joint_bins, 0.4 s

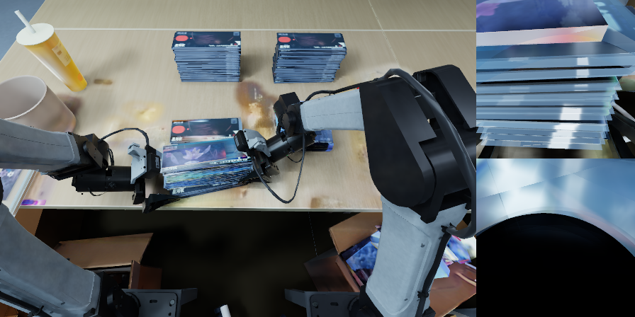R joints 17 125 72 -37 -60 -89, 309 13 25, -25 83 -51, 96 28 -2, 75. L joints 20 112 47 -38 61 104, 277 175 26, 20 -86 -47, -97 -23 2, 98. Camera 61 10 544, 47 1 -88, 1 -100 0

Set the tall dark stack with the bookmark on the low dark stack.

128 128 128 128 128 128 127 128 125 123 135 129 123 219
